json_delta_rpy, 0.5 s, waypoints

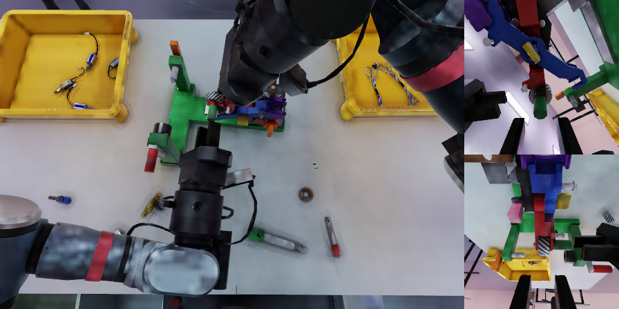R 389 17 219, 8 47 -88, -99 11 -4, 22. L 331 50 151, 100 -10 2, 7 56 -82, 31. Camera 143 3 602, 29 0 -96, 1 -100 0

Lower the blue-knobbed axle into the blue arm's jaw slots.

{"right": {"position": {"x": -0.1, "y": 0.1, "z": -0.1}, "rotation": {"roll": 0.0, "pitch": 0.1, "yaw": 0.0}, "grip": 0.46}, "left": {"position": {"x": -71.0, "y": 47.9, "z": 0.0}, "rotation": {"roll": -0.2, "pitch": 0.0, "yaw": -0.2}, "grip": 0.69}}
